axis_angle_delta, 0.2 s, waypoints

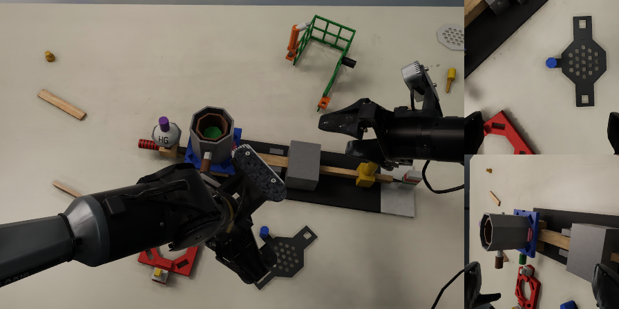R 295 -149 165, 35 75 -57, -3 -59 -80, 90. L 167 8 124, 18 -25 -95, -80 -60 1, 99. Camera -4 23 705, 44 -2 -90, -1 -100 1

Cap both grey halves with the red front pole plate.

right position: 0.0 0.0 0.0; rotation: -0.21 -0.81 0.54 0.1; gripper: 9.0
left position: 0.0 4.6 -1.8; rotation: 0.01 -0.03 1.00 17.2; gripper: 9.9
